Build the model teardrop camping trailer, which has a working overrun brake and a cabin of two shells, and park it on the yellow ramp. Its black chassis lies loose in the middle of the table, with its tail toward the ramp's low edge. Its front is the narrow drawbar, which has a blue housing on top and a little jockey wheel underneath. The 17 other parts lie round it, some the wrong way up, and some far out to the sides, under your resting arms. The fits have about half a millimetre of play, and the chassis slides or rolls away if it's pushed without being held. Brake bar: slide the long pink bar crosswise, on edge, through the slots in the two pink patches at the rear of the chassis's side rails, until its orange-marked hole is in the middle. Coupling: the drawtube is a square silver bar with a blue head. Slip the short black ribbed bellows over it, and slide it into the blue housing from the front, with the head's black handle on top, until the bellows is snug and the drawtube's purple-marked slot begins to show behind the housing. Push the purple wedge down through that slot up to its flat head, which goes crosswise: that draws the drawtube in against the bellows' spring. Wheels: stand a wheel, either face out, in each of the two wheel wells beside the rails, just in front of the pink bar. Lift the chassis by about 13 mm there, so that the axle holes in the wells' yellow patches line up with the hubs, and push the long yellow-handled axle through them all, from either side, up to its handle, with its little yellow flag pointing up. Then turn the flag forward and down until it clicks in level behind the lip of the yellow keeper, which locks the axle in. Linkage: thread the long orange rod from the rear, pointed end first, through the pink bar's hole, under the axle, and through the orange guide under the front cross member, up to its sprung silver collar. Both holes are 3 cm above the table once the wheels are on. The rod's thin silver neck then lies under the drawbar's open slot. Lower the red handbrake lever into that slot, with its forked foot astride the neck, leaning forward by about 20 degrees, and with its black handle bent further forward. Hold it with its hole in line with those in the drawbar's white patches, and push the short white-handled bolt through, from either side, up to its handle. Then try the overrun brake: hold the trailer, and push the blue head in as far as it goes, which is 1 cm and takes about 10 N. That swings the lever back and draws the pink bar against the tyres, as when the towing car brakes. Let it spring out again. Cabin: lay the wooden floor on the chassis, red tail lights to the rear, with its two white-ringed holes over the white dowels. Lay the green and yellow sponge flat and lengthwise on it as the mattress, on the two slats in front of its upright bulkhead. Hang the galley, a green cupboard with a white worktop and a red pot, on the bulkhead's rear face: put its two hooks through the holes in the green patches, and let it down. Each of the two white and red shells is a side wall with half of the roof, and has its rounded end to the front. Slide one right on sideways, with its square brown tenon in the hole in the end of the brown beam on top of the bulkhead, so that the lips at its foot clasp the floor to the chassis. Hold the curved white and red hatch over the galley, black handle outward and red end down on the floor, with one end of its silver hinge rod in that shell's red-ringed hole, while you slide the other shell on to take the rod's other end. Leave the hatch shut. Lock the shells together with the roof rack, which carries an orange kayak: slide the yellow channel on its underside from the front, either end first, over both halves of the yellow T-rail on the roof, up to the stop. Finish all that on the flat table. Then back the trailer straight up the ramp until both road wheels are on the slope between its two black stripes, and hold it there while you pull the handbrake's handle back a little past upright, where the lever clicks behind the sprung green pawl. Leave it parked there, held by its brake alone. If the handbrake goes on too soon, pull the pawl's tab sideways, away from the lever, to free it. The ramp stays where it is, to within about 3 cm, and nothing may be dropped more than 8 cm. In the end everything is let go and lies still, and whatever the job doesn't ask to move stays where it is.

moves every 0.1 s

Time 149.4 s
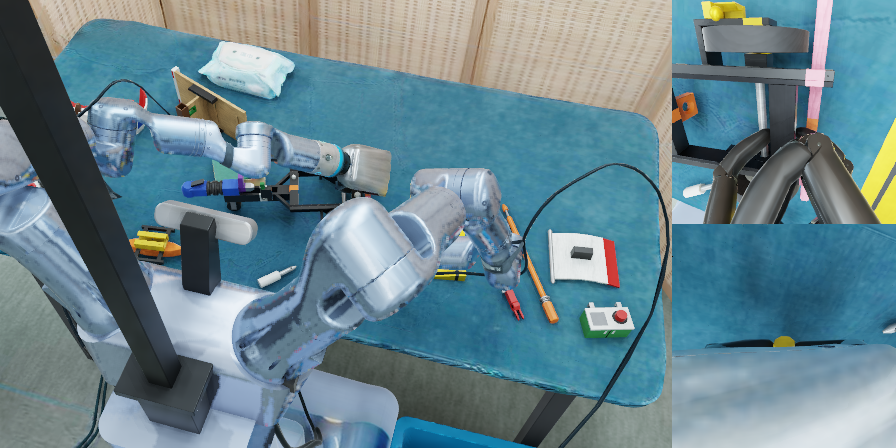C554 R505755416495596528400496497015e540667383 L510750453479598500598521505020e420672416

R499500507
R500499508
R500499509
R499500508
